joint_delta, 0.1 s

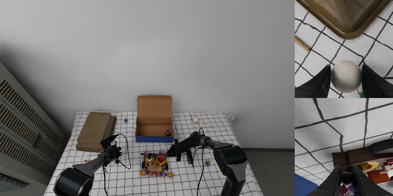R joints 13 110 -54 54 51 69, 280 -91 45, -10 63 -77, -98 5 18, 14. L joints -21 88 -35 41 38 -89, 263 299 62, 28 36 -89, 60 -79 -13, 38. Camera -67 48 936, 69 1 -73, 1 -100 0

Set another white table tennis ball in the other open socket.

R500500500500500500495 L449477466487508527495
